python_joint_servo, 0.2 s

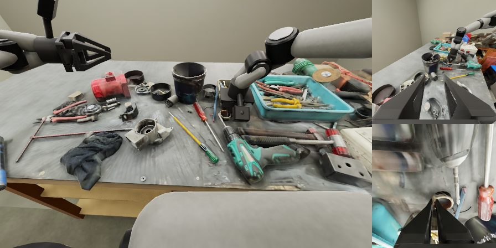R joints -90 45 -85 -96 -19 -39 -62, 452 -102 18, 8 -1 -100, 10 100 0, 7. L joints -91 82 -92 -85 90 -17 -73, 469 276 225, 37 -91 -17, -93 -37 0, 39. Torso joints 679. Base. Camera 62 61 365, 70 0 -71, 0 -100 0
right.servo_j([-1.574, 0.788, -1.477, -1.680, -0.328, -0.675, -1.084])
right.gripper.move(0.007)
left.servo_j([-1.591, 1.427, -1.608, -1.491, 1.570, -0.296, -1.278])
left.gripper.move(0.039)
torso.move(0.679)
base.move(0.000, 0.000, 0.000)

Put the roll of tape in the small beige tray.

right.servo_j([-1.576, 0.805, -1.480, -1.681, -0.328, -0.686, -1.074])
right.gripper.move(0.000)
left.gripper.move(0.040)
base.move(0.000, 0.000, -0.001)
